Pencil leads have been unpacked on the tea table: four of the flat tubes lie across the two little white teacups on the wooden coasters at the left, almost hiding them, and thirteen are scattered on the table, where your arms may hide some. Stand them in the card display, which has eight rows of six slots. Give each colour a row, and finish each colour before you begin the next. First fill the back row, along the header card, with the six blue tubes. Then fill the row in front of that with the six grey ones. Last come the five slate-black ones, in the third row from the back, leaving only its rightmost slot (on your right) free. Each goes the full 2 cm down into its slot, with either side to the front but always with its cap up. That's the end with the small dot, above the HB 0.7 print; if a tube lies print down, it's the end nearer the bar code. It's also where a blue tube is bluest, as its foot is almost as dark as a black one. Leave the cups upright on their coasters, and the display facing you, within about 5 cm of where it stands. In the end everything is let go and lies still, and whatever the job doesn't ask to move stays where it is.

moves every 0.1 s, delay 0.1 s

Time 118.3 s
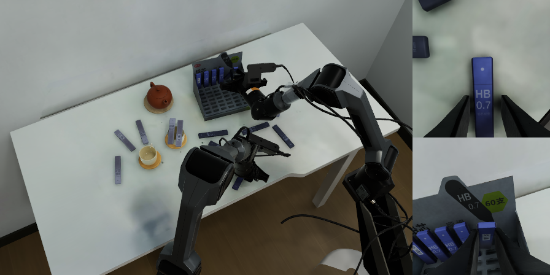C557 R525756480466525590593522529017 L530781392508598516588501452031

R503510495498499498490
R503509494498499497490
R504508493498499497490
R505507492498499497490
R506506494498499498490
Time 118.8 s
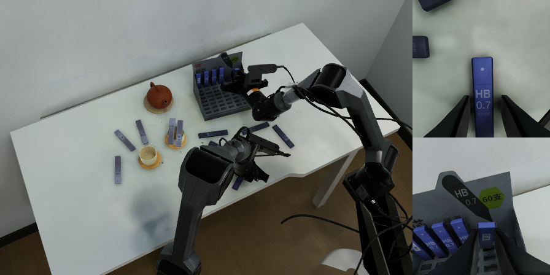C557 R526757479466527590593521529017 L530781392508598516588501452031

R507506496
R507506499498500498490
R507506501
R507510500497501497490
R508514499496501495490
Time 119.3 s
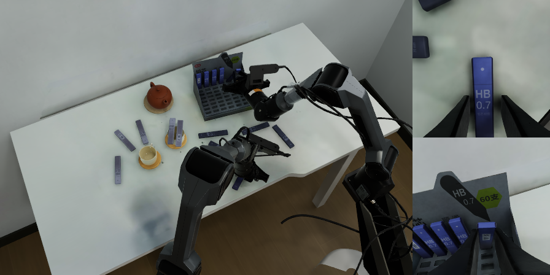C557 R528757478466527590593520529017 L530781392508598516588501452031

R505513498495500493490
R502512498493499492490
R500512499492498492490
R499513499491498493490
R499512499491498493490
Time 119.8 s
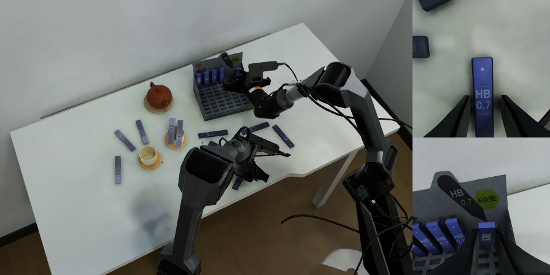C557 R528756479468531589595515529017 L530781392508598516588501452031

R499512499491498493490
R499509500493498495490
R499506502494498497490
R499507501495499498490
R500508500496499498490
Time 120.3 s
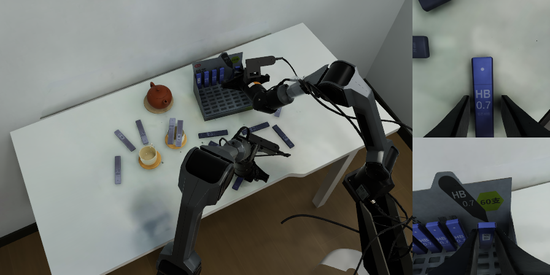C557 R527756480468538587595512529017 L530781392508598516588501452031

R500508499497499499490
R500508499497499499490
R500508499497499499490
R501508498497499499490
R501507498497499499490
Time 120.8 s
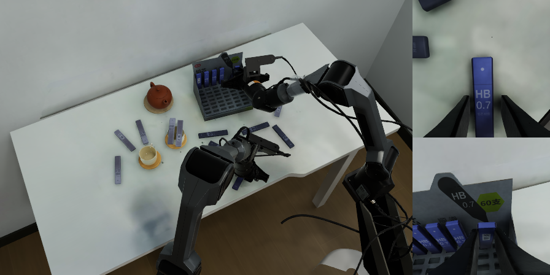C557 R527756480468539587595512529017 L530781392508598516588501452031

R500507498
R500507498
R500506498
R500506498
R500506498
R500506498
R500505498
R501505498
R501504499
R501504499
R501504499
R501503499
R501503499
R501503499
R500503499
R500503499
R500503499
R500502499
R501502499
R500502499
R500502499
R500502499
R500502499
R500502499
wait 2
R500498499
R500494499
R500490500
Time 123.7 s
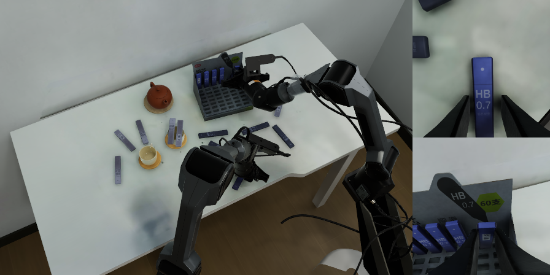C557 R527756480468540586595512530017 L530781392508598516588501452031

R500486500
R500484500
R500482501
R499481501506502507490
R497481501511503512490
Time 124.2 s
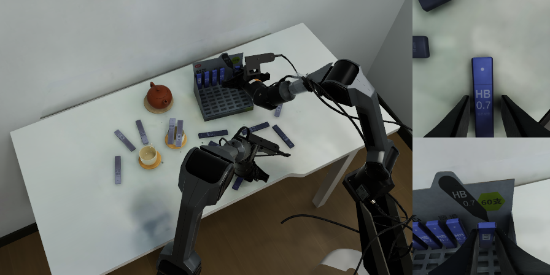C557 R527756479468543584595511530017 L530781392508598516588501452031

R497484500513504514490
R495485500513503514490
R494486499513502513490
R494487501510501510490
R495488502507501507490
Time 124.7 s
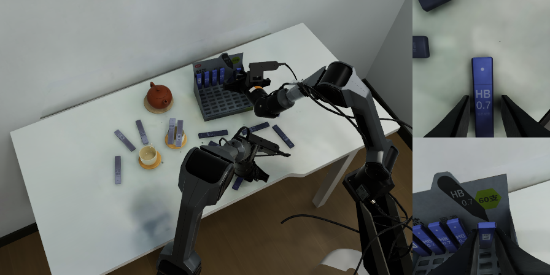C557 R528757478467532589594519528017 L530781392508598516588501452031

R495486503506501505490
R495481504506501505490
R495481503506501505490
R495481504506500505490
R495481504506500505490
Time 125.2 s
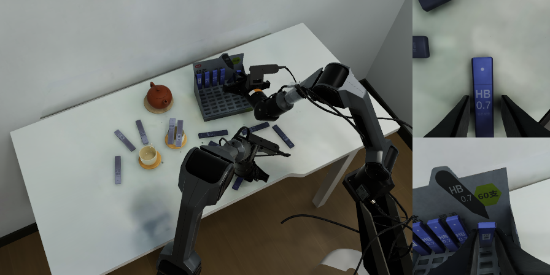C557 R528758478467530589594521528017 L530781392508598516588501452031

R495482504506500504490
R496483503505501503490
R497483503505501503490
R497484503504501503490
R499487504503501502490
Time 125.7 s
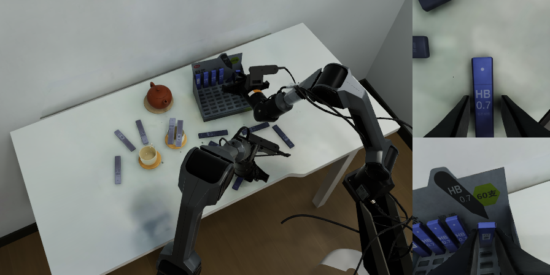C557 R527757478466528590593522529017 L530781392508598516588501452031

R500490504502501502490
R500492503
R501493502
R501495501
hold
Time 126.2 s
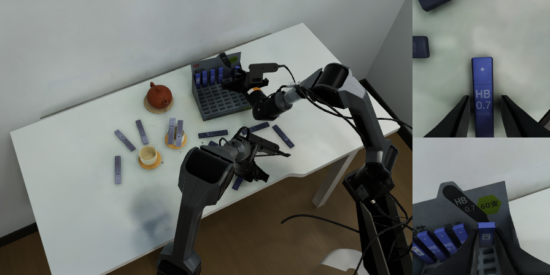C557 R526754479466524591593523529017 L530781392508598516588501452031

R501505499
R501506499
R501505499
R501505499
R500505499
R500505499
R500504499
R500503499
R501503500
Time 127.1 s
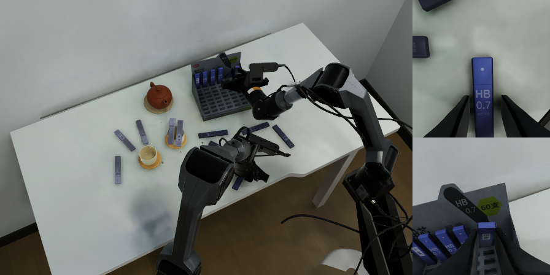C557 R526753479466525591593523529017 L530781392508598516588500452031

R501502500
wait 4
R497504500
R493506501
R493508502
R495508503500499500490
R496507501
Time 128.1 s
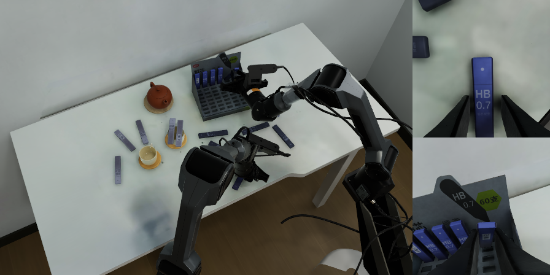C557 R526756479466526590593522528017 L530781392508598516588500452031

R496506501500499500490
R496505500
R498506499500500499490
R498505498
R499504497
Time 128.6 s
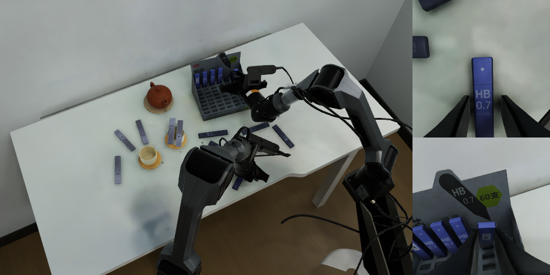C557 R525757479466526590593522529017 L530781392508598516588500452031

R500504496499499499490
R501504495
R502504494498499498490
R502504492498499498490
R504504494
R506503497
R506503499499500499490
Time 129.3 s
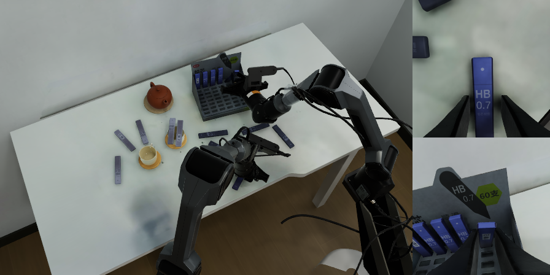C557 R526758477466526590593521529017 L530781392508598516588500452031

R506503501499501499490
R506507500497501497490
R508511500496501495490
R506510500494500493490
R503507501493500493490
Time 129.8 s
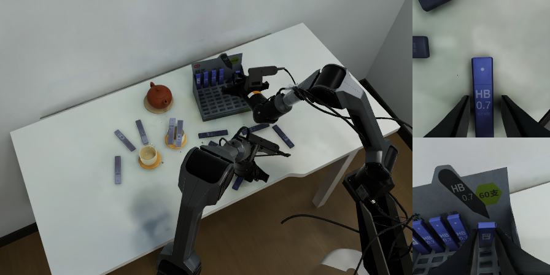C557 R527758477466528590594519530017 L530781392508598516588500452031

R501507502492499493490
R500506502492499493490
R500506503492499493490
R500506502492499493490
R500503504493499495490
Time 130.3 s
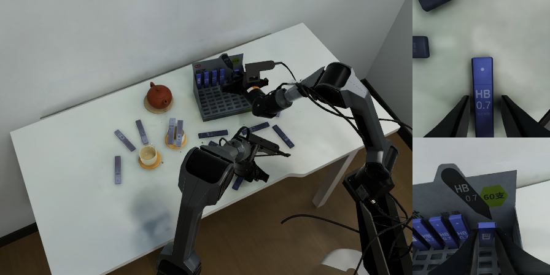C557 R526758478467536587595513530017 L530781392508598516588500452031

R500499506494499497490
R500500505496499499490
R501500503
R501501502
R501501502
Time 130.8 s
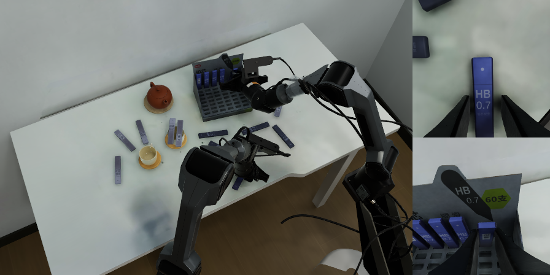C557 R526757479468541585595512530017 L530781392508598516588500452031

R501501502
R501500502
R501501502
R501500502
hold
hold
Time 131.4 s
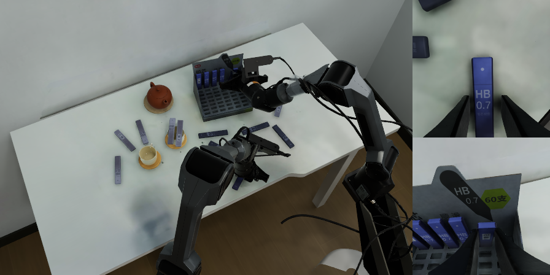C557 R526758479467542585594512530017 L530781392508598516588500452031

hold
hold
R497503503496501496490 L500496500
R493505505493501492490 L500492500
R490507507491498489490 L500486500
R489507508491495489490 L500482499
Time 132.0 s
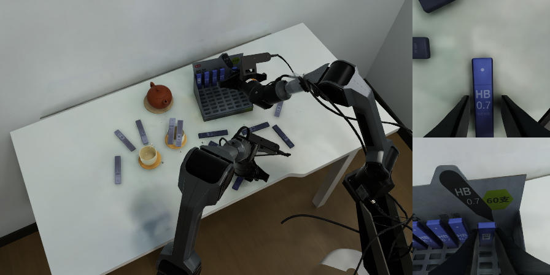C557 R525758481470548583595509529017 L530780392508598516588500452031

R489507508493493491490 L491482495502499501500
R490507506495492493490 L483484492505497501500
R492506503497494496490 L473489492506496502500
R493505501499497499490 L466493496507495503500
R495505500 L464494501507495503500
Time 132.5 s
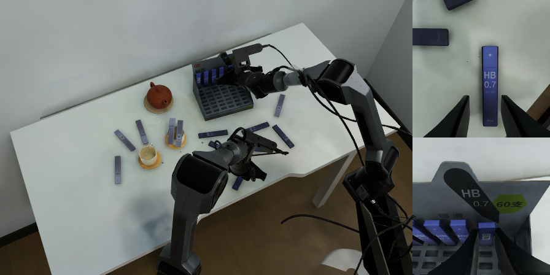C557 R522760484469557576593502537017 L526774390507597521589503455031

R496504499 L464495503507495502500
R495502498500501500514 L465495504507496502500
R495502497500502500509 L465496505507496502500
R495501497500503500505 L465497505507496503500
R496498498501504501500 L465497505507495503500
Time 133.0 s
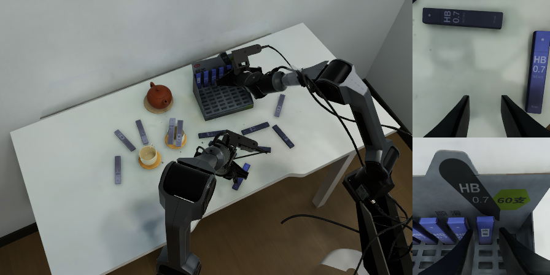C557 R522762484470559575593501536026 L511772392503595530592510462031

R499492491502503501500 L465497504506495503500
R502488482 L465496504506495502500
R504486474499501503507 L465496503506495502500
R505483471496501507507 L465496503507495502500
R503489472491500512500 L466495502507495502500
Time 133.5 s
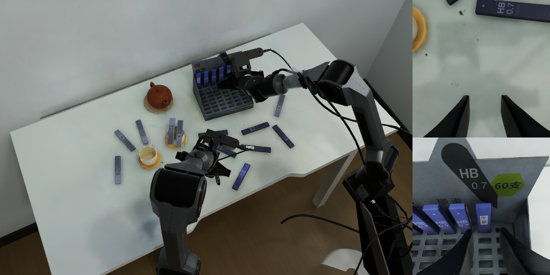C557 R524761479472560575594502534030 L497770394497592538594515470031

R500498472486500516500 L466495501507495502500
R499506469482499517500 L467494500507495502500
R500509469481499516500 L467494499507495502500
R502508468480500515500 L467494498507495502500
R502507468480500515500 L467494497507495501500
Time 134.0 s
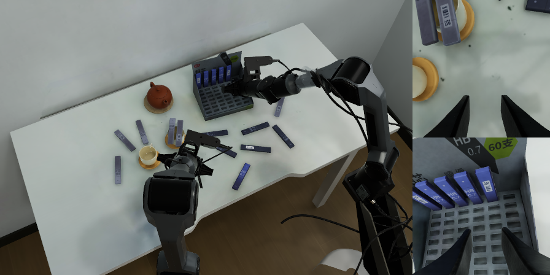C557 R526763468460569561592527530031 L483768394491588546596521479031

R502504466479500514500 L467493496507495501500
R504503465478500512500 L468494495507495501500
R504504464478500510500 L468494495507495500500
R504505464477501508500 L468496494506495500500
R504507465476503507500 L469496494506495499500
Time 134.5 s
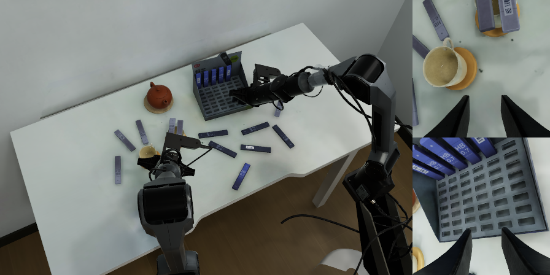C557 R528766455449577539586548517031 L469765393485583553597523490031

R504509466475503505500 L469496494506496499500
R504508466475503502500 L469497493506497499500
R505506466475502500500 L470498493506497498500
R505503467475502499500 L470499493505496496500
R504500468476503499500 L471502494504496495500
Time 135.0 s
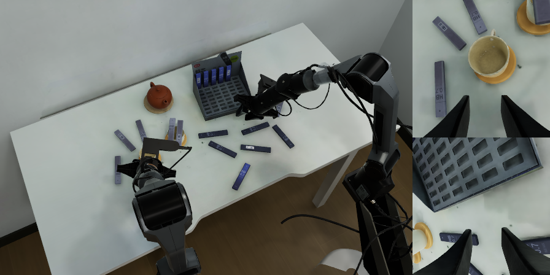C557 R531771442448584513584553494031 L454764391481578560597523501031

R502496469477503497500 L472506495503496494500
R502496469477503496500 L472509498503497493500
R502496468477503494500 L472510501503497492500
R502498467476504493500 L473511501503497492500
R502503463476504491500 L477512501502498492500
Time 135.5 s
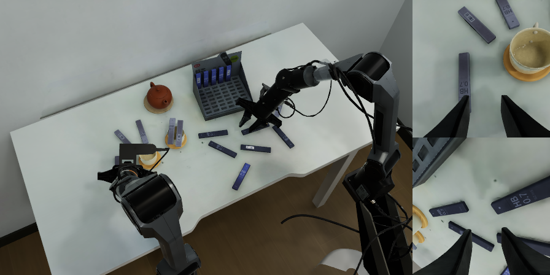C557 R533770429452587487586544474031 L441766389483577562599515508031

R502508459477504489500 L479512500502498492500
R502511455478503488500 L483512500502499491500
R500511452479503488500 L487512500502499490500
R499508464485502491500 L493509500501500492500
R498503467487502491500 L499508500501500495500
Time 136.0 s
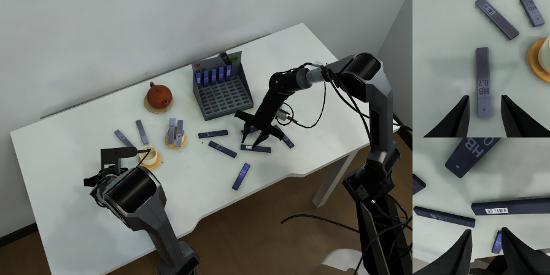C557 R535773414463585463589521460032 L433771389489576564599504512031

R497499469488503492500 L501508500
R497497469488503492500 L502509501
R498498473490502493500 L502508500
R497500477492502494500 L502508500
R496502480494502495500 L502509500
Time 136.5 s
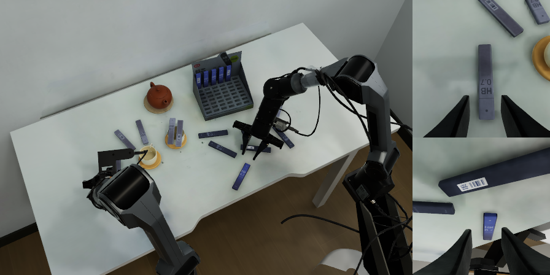C557 R535773404469582452589507455032 L432773389491576564599501513031

R495503482494502495500 L503509499
R496502487496502497500 L503507499
R497504491497501498500 L503506499
R497506493 L504506499
R498509494 L504507498
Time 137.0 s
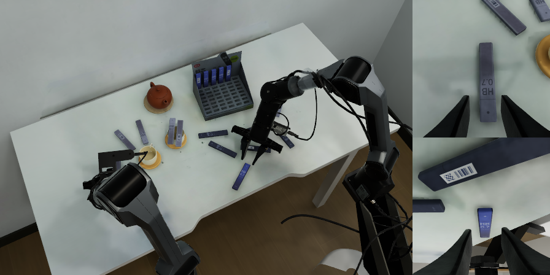C557 R534774401471581449588502453032 L432775390491576565599501513031

R498510495 L504507498
R497509496 L504507498
R497507496 L505506498
R497504496 L505505498
R498503497 L505504498
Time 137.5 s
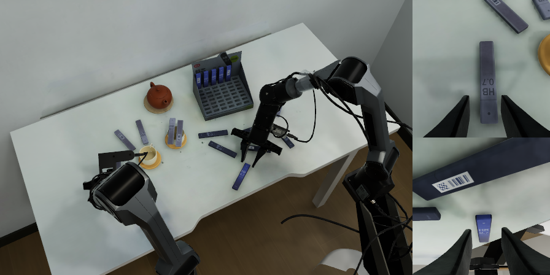C557 R534776400472581448588500453032 L431776390491576565599502513031

R498503496 L505504497
R498503496 L505504497
R498502496 L504503498
R499501498 L502502499
hold
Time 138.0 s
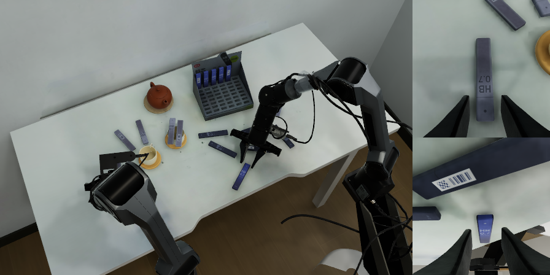C557 R534777399472581448588501453032 L432777389492576564599500512031

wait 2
R499503499
R498506498
R497508498
R497508498
R498507499
R499507499
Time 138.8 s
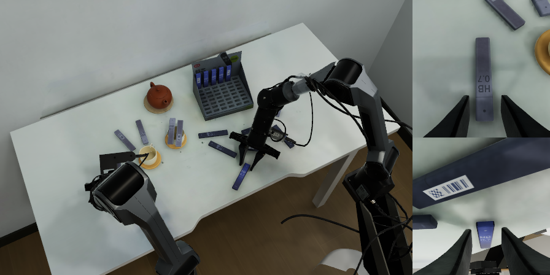C557 R533779398472581448588499452032 L433777389492576564599500512031

R499504500
R500503500
R501503500
R501503500
R501503500
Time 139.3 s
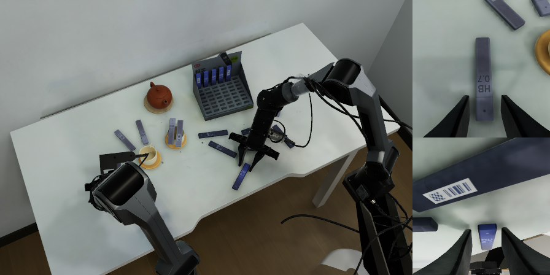C557 R532780398472581448588500452032 L433777389492576564599500512031

R501502500
R501502500500499499478
R501502500500500499478
R501502500500500499488
R501502500500499499493
R502502500500499499493
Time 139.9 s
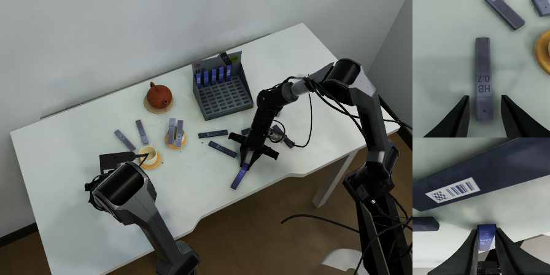C557 R532780398471581448588500452017 L433777389492576564599500512031

R501502500500500499493
R501502500
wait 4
R501492500
R501482500
R501475503505499503490
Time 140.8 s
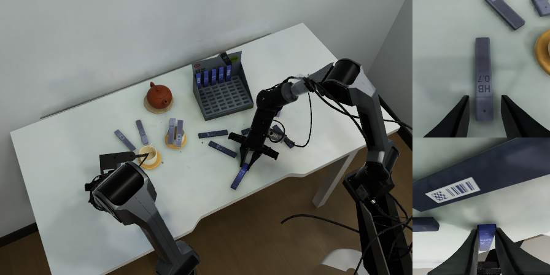C557 R532780398472581448588499452017 L433777389492576564599500512031

R500468507510498506490
R498466515516498511490
R497469523520498513490
R498472531522498514490
R498473535523497514490
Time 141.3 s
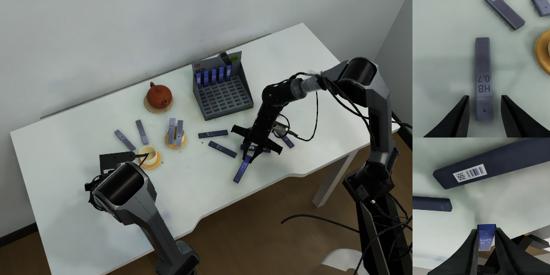C557 R534773403468587461589513456017 L433777389492576564599500512031

R499474539524498513490
R499475542524498513490
R500476543525498512490
R500476544525498512490
R500474544526498511490
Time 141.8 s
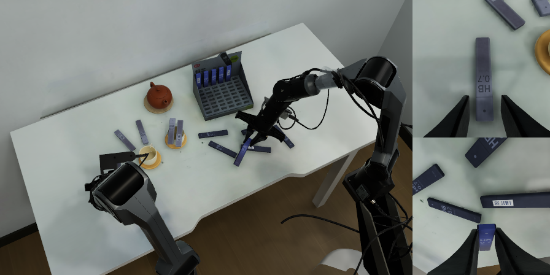C557 R534768417458590486588536468017 L433777389492576564599500512031

R500472544526499511490
R500469544526499510490
R501468544527499510490
R501466543527499509490
R502465543528500508490
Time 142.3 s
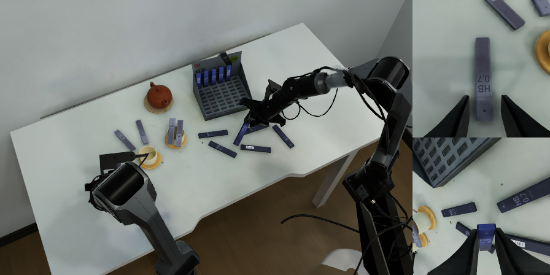C557 R535763432449585514584553487017 L433777389492576564599500512031

R501464541527501507490
R501465541527502505490
R501468540527502503490
R502471539528502501490
R502474537528502499490
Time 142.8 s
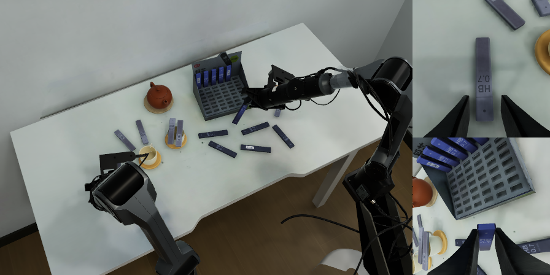C557 R535755447445573540582557508017 L433777389492576564599500512031

R502478536527504498490
R501481533526504496490
R501481532526504495490
R500479532526505495490
R499476532526505495490
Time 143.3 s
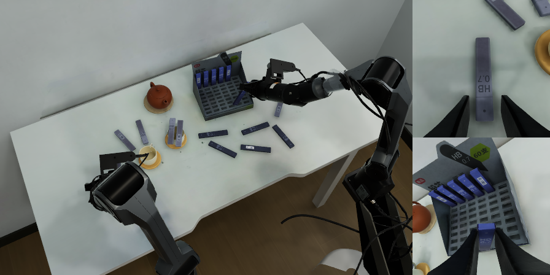C557 R535752460451559564586545524017 L433777389492576564599500512031

R498473531526506495490
R498472530526506495490
R499474527526506494490
R500475525526507494490
R499481524522506495490
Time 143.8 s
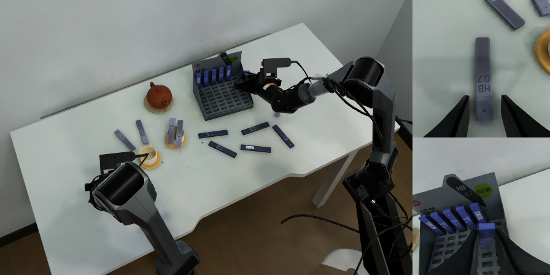C557 R534749470460540582591525533017 L433777389492576564599500512031

R498487523517505497490
R497493523511504500490
R496495522507502501490
R498492518505502502490
R500491516504502503490
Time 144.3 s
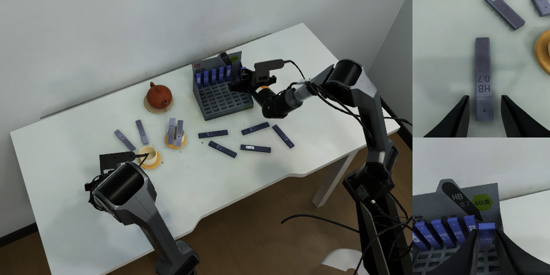C557 R531752477464529589593513534017 L433777389492576564599500512031

R500491514503502504490
R499491513503502504490
R500490511503502504490
R501489510503502504490
R501489510503502503490
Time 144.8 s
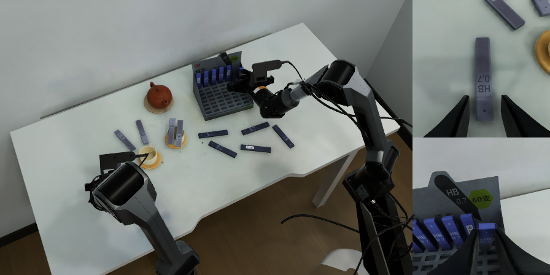C557 R530756479464529589593514534017 L433777389492576564599500512031

R502492510503502503490
R502493510502502503490
R503493508502502503490
R504493507501503502490
R504492506501503502490
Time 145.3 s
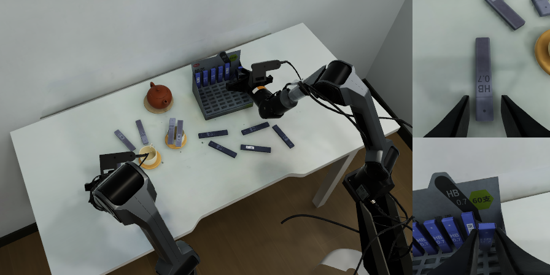C557 R529756480463526589593514534017 L433777389492576564599500512031

R504492506
R504492506
R504492506
R504493505
R503493504
R502494503
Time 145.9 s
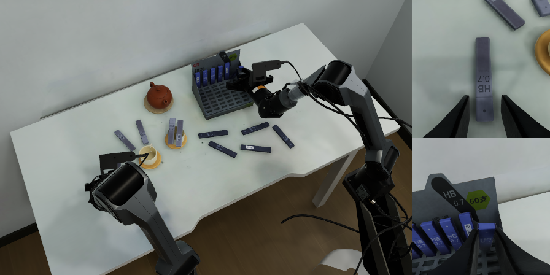C557 R530756481465526590594515532017 L433777389492576564599500512031

R500494501
R498494500
R498495500
R498495500
R499497499
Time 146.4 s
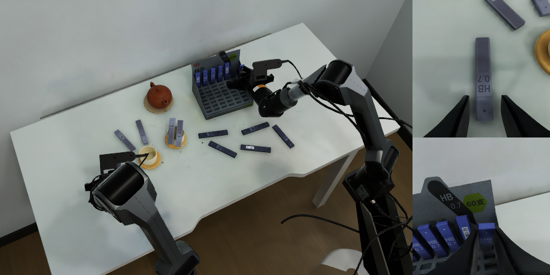C557 R531755482466525590594515532017 L433777389492576564599500512031

R499498499
hold
hold
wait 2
R498501505
R497501509501501501490
